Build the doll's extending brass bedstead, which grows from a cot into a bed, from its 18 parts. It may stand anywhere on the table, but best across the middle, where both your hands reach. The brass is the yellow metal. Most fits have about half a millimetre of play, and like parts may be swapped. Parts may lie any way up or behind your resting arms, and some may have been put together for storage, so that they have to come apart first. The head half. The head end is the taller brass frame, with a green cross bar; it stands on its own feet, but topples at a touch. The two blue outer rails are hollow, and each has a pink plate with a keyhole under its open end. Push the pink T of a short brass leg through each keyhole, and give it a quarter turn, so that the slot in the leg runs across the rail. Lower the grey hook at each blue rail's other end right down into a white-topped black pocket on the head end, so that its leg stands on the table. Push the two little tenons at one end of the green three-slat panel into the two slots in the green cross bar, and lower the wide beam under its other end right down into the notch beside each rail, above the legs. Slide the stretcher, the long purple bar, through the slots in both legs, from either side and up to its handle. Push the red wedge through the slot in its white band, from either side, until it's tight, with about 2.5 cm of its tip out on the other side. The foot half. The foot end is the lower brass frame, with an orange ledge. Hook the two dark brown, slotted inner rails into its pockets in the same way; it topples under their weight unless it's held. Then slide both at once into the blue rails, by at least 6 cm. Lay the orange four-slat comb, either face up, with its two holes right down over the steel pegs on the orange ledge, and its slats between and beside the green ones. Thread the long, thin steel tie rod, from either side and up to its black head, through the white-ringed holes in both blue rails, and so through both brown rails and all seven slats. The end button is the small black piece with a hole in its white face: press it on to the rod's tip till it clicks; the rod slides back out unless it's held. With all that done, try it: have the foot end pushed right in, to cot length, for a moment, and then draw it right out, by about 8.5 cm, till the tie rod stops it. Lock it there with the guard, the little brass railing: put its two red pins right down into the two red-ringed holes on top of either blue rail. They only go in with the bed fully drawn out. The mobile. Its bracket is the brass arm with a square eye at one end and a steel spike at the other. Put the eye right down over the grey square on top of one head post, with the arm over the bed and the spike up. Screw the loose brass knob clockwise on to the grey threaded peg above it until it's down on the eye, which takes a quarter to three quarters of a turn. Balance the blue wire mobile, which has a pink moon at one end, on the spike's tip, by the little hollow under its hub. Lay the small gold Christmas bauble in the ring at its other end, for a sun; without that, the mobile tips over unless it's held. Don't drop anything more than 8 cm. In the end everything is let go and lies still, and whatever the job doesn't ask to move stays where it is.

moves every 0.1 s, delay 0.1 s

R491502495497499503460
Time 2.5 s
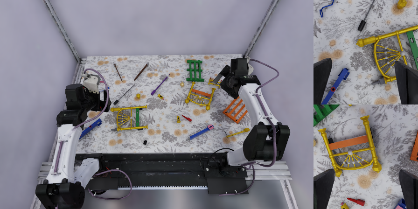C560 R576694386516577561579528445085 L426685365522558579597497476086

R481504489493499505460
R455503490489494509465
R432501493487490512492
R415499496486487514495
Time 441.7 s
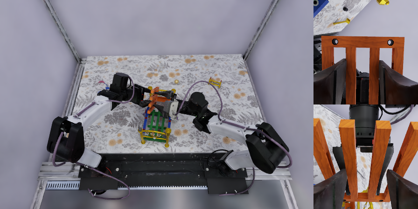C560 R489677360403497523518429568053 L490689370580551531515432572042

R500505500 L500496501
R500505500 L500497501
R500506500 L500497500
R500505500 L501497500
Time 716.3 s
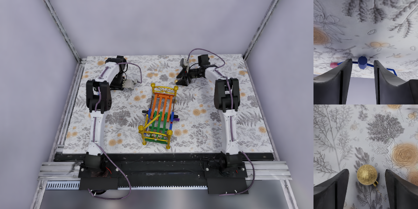C560 R523732428408537514514498599049 L416735419469595504498504400030

R500503501
hold
R500498501
R500497501
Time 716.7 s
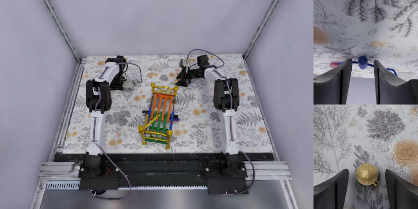C560 R523733429409538515515498599049 L416735419469595504498504400030

R500498501
hold
hold
hold
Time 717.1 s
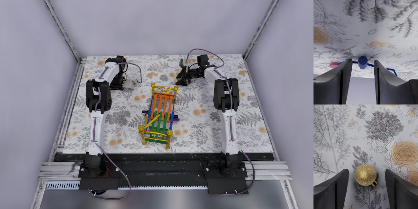C560 R523732429409538515515498599049 L416735419469595505498504400030

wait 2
R500500499 L500501500
L500502500
R500500498 L500503500
L500503500
L500503500
L500503499
L500503499
L500503499
R500500498 L500503499
R500500498 L500502499
R500500498 L500502499
R500500498
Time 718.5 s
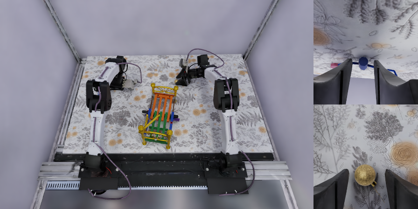C560 R523732429409538515515498599049 L416736419469595505498504400030

R500500498
hold
hold
R500497500
